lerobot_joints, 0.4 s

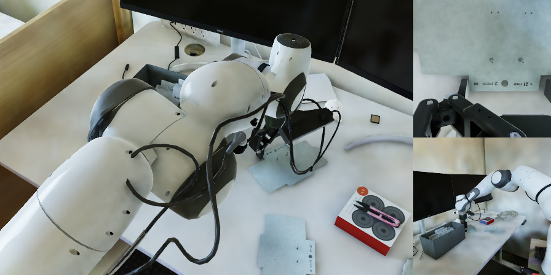R joints -30 57 20 -73 -20 127 -59, 714 -204 5, -1 1 -100, -80 60 1, 88. Camera -72 -336 915, 62 25 -74, 38 -93 0
{"j1.pos": -29.7, "j2.pos": 57.3, "j3.pos": 19.8, "j4.pos": -72.7, "j5.pos": -19.5, "j6.pos": 126.6, "j7.pos": -58.8, "grip.pos": 100}

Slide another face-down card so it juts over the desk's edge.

{"j1.pos": -29.2, "j2.pos": 57.6, "j3.pos": 19.3, "j4.pos": -72.7, "j5.pos": -19.9, "j6.pos": 127.5, "j7.pos": -58.1, "grip.pos": 100}
